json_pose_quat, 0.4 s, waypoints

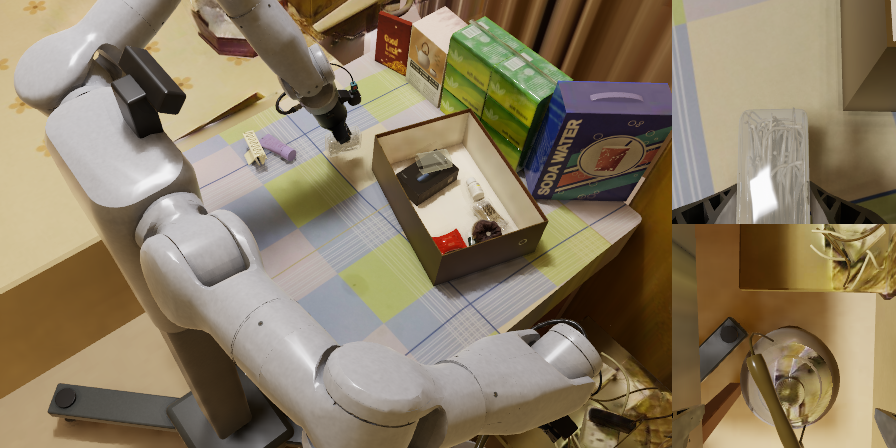R 338 -534 163, 18 0 -98, 0 -100 0, 74. L 497 161 94, 37 -1 -93, -26 -96 -9, 29. Camera -116 -616 1174, 35 45 -82, 80 -60 0
{"right": {"position": [0.338, -0.534, 0.163], "rotation": [0.000, -0.996, 0.001, -0.089], "gripper": 0.074}, "left": {"position": [0.497, 0.161, 0.094], "rotation": [0.020, -0.972, 0.139, -0.189], "gripper": 0.029}}

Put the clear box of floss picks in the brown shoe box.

{"left": {"position": [0.488, 0.132, 0.176], "rotation": [0.007, -0.961, 0.203, -0.185], "gripper": 0.000}}
